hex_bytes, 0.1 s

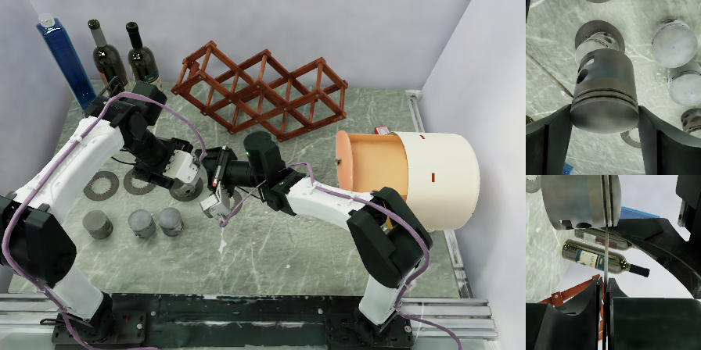R -116 738 494, -93 28 22, -29 -95 -5, 2. L -195 760 472, 35 93 8, -38 22 -90, 57. Camera 944, 4 85 52, 100 -4 0

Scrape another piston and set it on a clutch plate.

800800800800800800FFF7FE7F1805809805863CF8
